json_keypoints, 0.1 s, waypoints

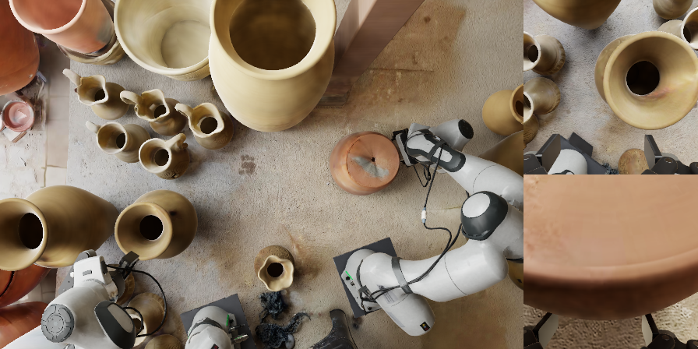R 369 -605 74, 1 38 -93, 100 2 2, 89. L 321 382 558, 4 -3 -100, 63 -78 5, 89. Camera 410 -59 1612, 4 0 -100, -35 -94 -1
{"right": {"points": [367.6, -650.3, 185.1, 314.6, -606.3, 72.6, 424.0, -604.0, 75.2]}, "left": {"points": [315.7, 385.5, 677.6, 355.3, 339.8, 560.3, 286.4, 424.8, 555.1]}}

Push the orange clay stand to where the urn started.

{"right": {"points": [369.5, -598.2, 182.5, 312.9, -547.0, 75.1, 421.7, -542.7, 75.0]}, "left": {"points": [315.6, 385.4, 677.6, 355.2, 339.4, 560.5, 286.7, 424.9, 555.1]}}
